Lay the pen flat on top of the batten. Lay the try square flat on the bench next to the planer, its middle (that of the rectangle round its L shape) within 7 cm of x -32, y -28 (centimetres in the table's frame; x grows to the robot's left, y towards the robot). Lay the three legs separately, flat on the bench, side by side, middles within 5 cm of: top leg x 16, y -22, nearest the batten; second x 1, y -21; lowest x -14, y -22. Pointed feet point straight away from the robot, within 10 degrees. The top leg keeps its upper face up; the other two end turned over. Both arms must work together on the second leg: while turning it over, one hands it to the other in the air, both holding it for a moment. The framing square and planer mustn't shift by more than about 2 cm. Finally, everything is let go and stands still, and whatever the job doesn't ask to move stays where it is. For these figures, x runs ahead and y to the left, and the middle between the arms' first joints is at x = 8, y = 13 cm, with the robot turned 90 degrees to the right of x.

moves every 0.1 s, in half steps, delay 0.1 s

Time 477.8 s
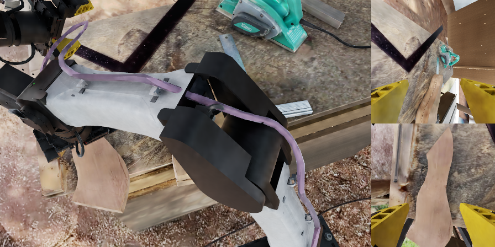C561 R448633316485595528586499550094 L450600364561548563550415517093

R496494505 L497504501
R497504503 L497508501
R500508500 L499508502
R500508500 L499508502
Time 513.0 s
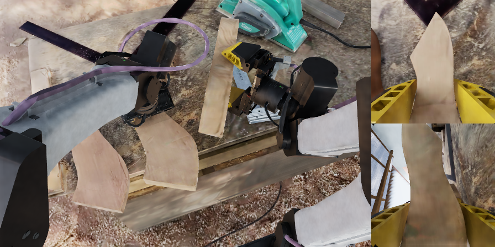C561 R519612346421509561496598481085 L479638337491590542593492536062

R503504503 L481532484493502512490
R503506503 L481536482491502511490
R503506503 L479540477488502513490
R503506503 L479546472486502514490
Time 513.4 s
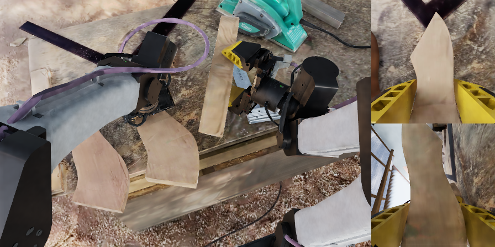C561 R519611346421508561496598482085 L479639339491589544593492537062

R503506503 L478548469486502514490
R501506503 L477544467486502514490
R502504501 L477536467486502514490
R500504500 L478532469488502514490
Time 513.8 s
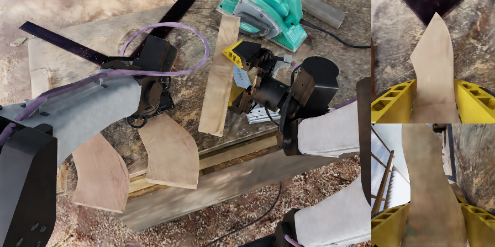C561 R519611346422508562496598482085 L479641339491590544593492537062

R500504500 L479528472488502513490
R498504499 L477530471488502513490
R500504500 L478530469486502514490
R501504498 L480526470487504512490
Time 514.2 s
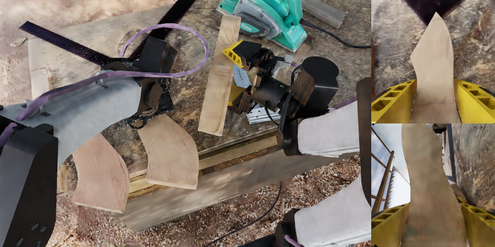C561 R519611347422508562496598482085 L478643338490590543593493537062

L487516480490504509490
L491508485493504506490
L494506489494502504490
L496506490
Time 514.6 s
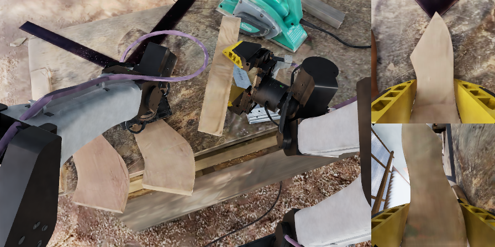C561 R519612347422509562496598481085 L477645337487590541593497536062

L497504492
L499504493
L500502496
L500502496
L500502496
hold
